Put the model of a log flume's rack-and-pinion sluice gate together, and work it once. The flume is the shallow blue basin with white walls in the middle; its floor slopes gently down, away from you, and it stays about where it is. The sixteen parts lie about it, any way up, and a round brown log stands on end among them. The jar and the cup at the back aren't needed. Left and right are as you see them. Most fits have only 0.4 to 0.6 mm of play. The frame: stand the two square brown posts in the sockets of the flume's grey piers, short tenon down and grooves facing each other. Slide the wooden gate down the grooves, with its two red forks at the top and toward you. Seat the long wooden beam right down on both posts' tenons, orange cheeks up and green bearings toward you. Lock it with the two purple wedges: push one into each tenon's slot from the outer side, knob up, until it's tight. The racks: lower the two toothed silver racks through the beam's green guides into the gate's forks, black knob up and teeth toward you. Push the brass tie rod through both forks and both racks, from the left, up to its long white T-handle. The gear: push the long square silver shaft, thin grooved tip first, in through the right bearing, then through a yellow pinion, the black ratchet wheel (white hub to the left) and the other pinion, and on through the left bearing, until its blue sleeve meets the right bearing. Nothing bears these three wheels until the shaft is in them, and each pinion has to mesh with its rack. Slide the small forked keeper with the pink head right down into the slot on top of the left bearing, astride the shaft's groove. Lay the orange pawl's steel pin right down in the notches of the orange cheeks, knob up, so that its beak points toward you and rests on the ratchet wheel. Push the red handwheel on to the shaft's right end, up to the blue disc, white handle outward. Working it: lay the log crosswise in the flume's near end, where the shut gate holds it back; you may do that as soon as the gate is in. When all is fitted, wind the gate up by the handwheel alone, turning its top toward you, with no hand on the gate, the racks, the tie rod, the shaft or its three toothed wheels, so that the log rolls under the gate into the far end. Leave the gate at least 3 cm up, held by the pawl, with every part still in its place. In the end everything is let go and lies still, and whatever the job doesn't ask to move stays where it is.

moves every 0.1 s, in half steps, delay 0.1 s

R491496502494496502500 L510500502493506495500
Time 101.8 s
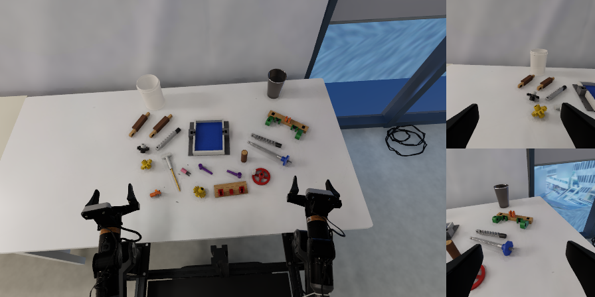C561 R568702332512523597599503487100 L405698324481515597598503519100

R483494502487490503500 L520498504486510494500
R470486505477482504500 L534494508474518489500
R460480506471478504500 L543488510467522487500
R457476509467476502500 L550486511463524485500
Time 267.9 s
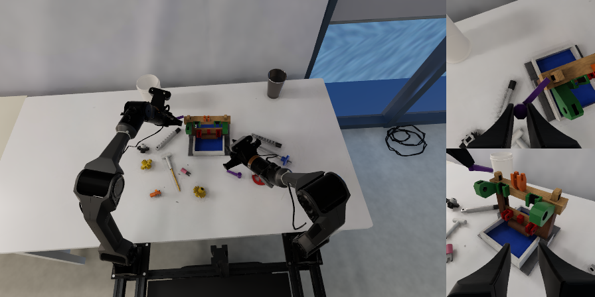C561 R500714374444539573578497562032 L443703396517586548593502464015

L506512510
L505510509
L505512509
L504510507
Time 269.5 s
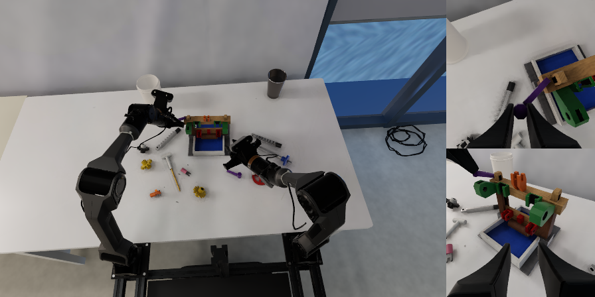C561 R500714374444539573578497562032 L444707397517585550593503464015

L510496494507500499490
L512496492
L513496491
L511496488
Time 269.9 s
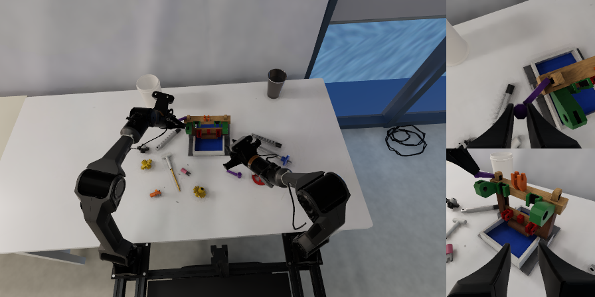C561 R500714374444539573578497562032 L445707397517583553594503465015

L508498491499504501490
L506498492
L505498493
L503498495499506501490
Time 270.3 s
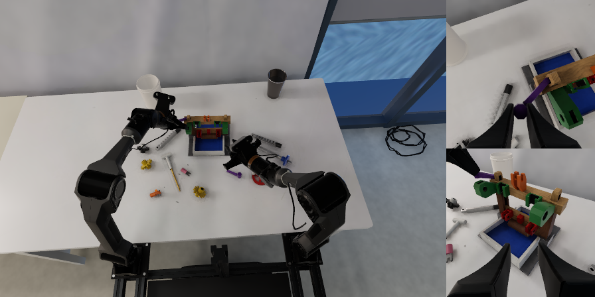C561 R500714374444539573578497562032 L446707396517583553594503465015

L503498495499506501490
L504498496499508501490
L504498496497508500490
L504498496497508500490
L503498500497508500490
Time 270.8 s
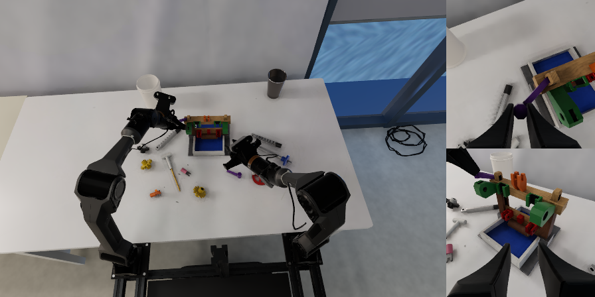C561 R500714374444539573578497562032 L446707396518583552592504462015

L504498502499510501490
L504498502499512501490
L504500502500512500490
L504500502499512499490
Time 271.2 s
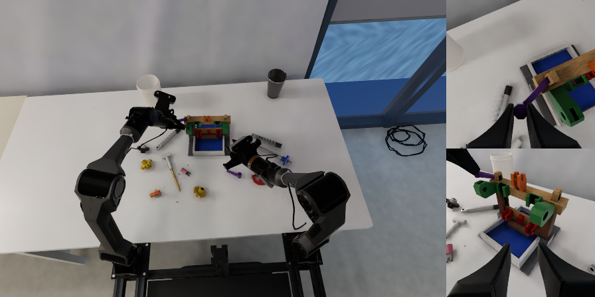C561 R500714374444539573578497562032 L446707397520583551591505458015

L505500503499512499490
L505498503499512501490
L507498502499512501490
L507500502500512500490
